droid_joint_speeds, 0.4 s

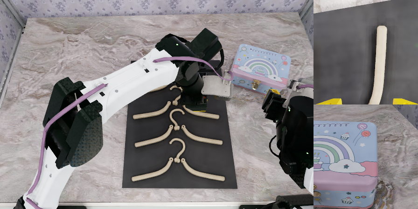R joints 4 58 14 19 23 10, 307 -349 124, 85 -34 -40, -36 -93 2, 53. L joints -49 132 119 -57 15 48, 316 -120 96, 1 -41 -91, -99 15 -7, 34. Camera 1 -1 704, 44 2 -90, 0 -100 -2

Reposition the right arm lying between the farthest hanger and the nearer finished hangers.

[0.00, 0.00, 0.00, 0.00, 0.00, 0.00, 0.43, -0.01, 0.21, 0.09, 0.04, 0.03, 0.03, 0.64]
